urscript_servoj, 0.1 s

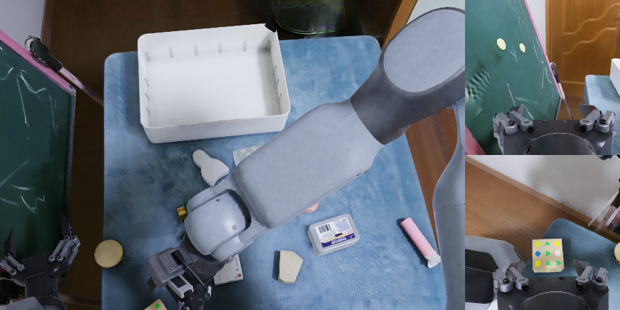R joints -139 -68 80 113 74 -24 -14, 301 76 81, -8 46 -89, 98 18 1, 82. L joints 77 -74 -30 -115 -14 25 -1, 535 219 132, 94 -13 -30, -14 -99 0, 90. Camera 127 22 1016, 39 -19 -90, -44 -90 0
servoj([-2.4285, -1.1883, 1.3883, 1.9649, 1.2930, -0.4249, -0.2445]) # right
rq_move(24) # right
servoj([1.3398, -1.2924, -0.5153, -2.0082, -0.2527, 0.4437, -0.0231]) # left
rq_move(0) # left

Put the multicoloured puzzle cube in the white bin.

servoj([-2.4595, -1.2412, 1.3627, 1.9272, 1.3023, -0.4012, -0.2099]) # right
rq_move(25) # right
